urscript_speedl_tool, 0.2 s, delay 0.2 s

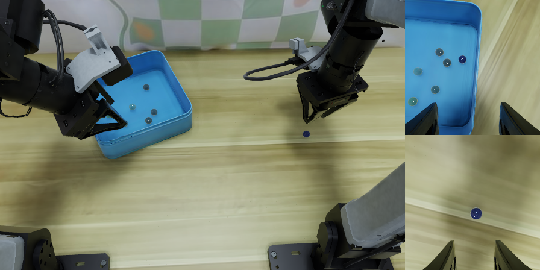R 227 475 352, -2 100 -5, 93 3 36, 34. L -137 419 308, 52 80 29, 52 -2 -86, 50. Camera 550, 2 84 53, 100 -3 0

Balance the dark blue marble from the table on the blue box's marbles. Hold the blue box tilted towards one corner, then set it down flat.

speedl(in_tool([0.003, 0.000, 0.022, -0.01, 0.02, 0.00]), a=5) # right
rq_move(172) # right
speedl(in_tool([-0.010, 0.002, 0.014, 0.02, -0.01, -0.02]), a=5) # left
rq_move(126) # left
